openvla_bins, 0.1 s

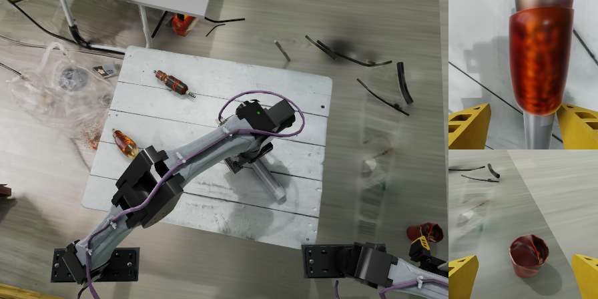R 624 281 967, 36 -69 62, 92 36 -13, 89. L 57 19 884, -3 29 96, 82 -54 19, 62. Camera 883, 1 -27 -96

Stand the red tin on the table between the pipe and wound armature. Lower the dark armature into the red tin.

129 133 135 130 129 130 245 121 119 125 129 135 155 174
